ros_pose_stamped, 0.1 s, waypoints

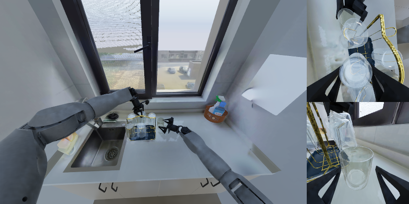R 691 -24 42, 48 87 -7, 87 -49 0, 89. L 693 154 157, -27 -39 -88, -96 8 27, 65. Base. Camera 152 60 674, 82 0 -58, 0 -100 0
right_pose: {position: {x: 0.6912, y: -0.0235, z: 0.0424}, orientation: {x: -0.629, y: -0.371, z: -0.589, w: 0.346}}
right_gripper: {position: 0.0889}
left_pose: {position: {x: 0.6932, y: 0.1543, z: 0.1570}, orientation: {x: 0.678, y: -0.694, z: 0.043, w: 0.240}}
left_gripper: {position: 0.0653}
base: {forward: 0.0000, left: 0.0000, turn_left: 0.000}

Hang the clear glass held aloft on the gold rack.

right_pose: {position: {x: 0.6959, y: -0.0175, z: 0.0409}, orientation: {x: -0.629, y: -0.371, z: -0.589, w: 0.346}}
right_gripper: {position: 0.0899}
left_pose: {position: {x: 0.6934, y: 0.1544, z: 0.1574}, orientation: {x: 0.679, y: -0.692, z: 0.043, w: 0.240}}
left_gripper: {position: 0.0545}
base: {forward: -0.0002, left: 0.0000, turn_left: 0.000}
